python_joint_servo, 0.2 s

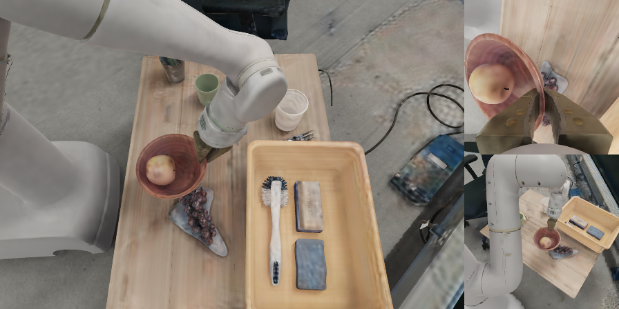R joints 34 37 -10 98 12 70 -84, 502 -93 149, -39 -10 -91, 89 22 -41, 10. Camera 549 -411 784, 3 45 -89, 100 -6 1
arm.servo_j([0.587, 0.642, -0.183, 1.712, 0.201, 1.220, -1.460])
arm.gripper.move(0.010)

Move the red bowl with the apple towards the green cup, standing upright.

arm.servo_j([0.612, 0.685, -0.200, 1.643, 0.250, 1.246, -1.407])
arm.gripper.move(0.000)
